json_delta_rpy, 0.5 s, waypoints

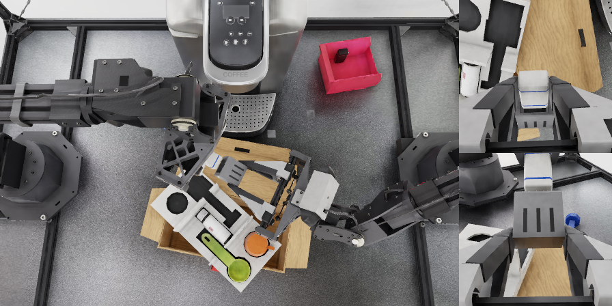R -36 -2 211, 43 90 -11, 90 -43 0, 37. L -5 64 255, 4 3 -100, 90 -43 2, 24. Camera -165 1 815, 27 2 -96, 1 -100 -2

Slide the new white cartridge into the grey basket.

{"right": {"position": {"x": 0.0, "y": 0.0, "z": -0.2}, "rotation": {"roll": 0.1, "pitch": 0.0, "yaw": -0.1}, "grip": 0.37}, "left": {"position": {"x": -5.1, "y": -10.5, "z": -7.7}, "rotation": {"roll": -0.1, "pitch": 0.0, "yaw": 0.0}, "grip": 0.17}}
